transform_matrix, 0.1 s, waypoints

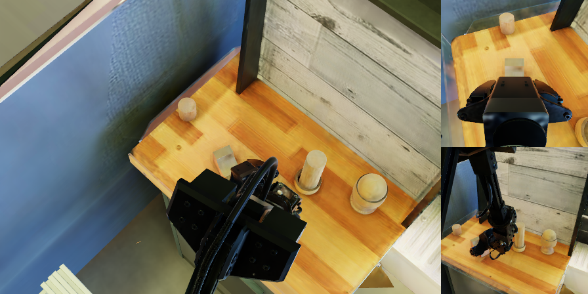R 314 174 22, 22 67 -71, 95 -32 -1, 50. Camera 59 -49 844, 30 30 -91, 70 -71 0
matrix: 0.236 0.947 0.219 0.314 0.670 -0.322 0.669 0.174 0.704 -0.011 -0.710 0.022; gripper: 0.050

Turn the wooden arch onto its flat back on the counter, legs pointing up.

matrix: 0.236 0.945 0.225 0.308 0.665 -0.326 0.672 0.156 0.708 -0.009 -0.706 0.077; gripper: 0.051
